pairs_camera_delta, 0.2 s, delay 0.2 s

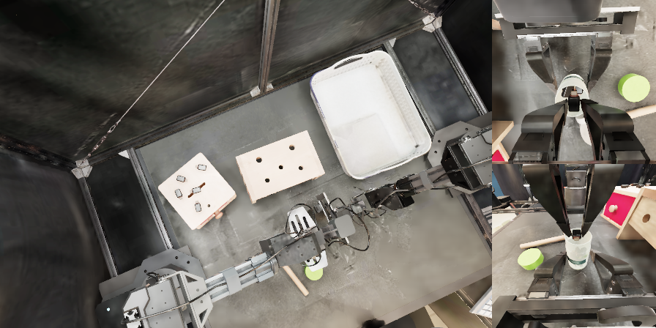R 157 192 1003, -88 44 18, -42 -90 15, 46. L 149 190 951, 12 11 99, 37 92 -15, 14. Camera 1058, 0 -17 -99

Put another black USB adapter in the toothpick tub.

R: position x=+2 y=-1 z=+3 rotation rx=+0.3 ry=+0.9 rz=+0.1 grip=-45 | L: position x=+2 y=+1 z=-3 rotation rx=-0.1 ry=+0.4 rz=+0.2 grip=-14
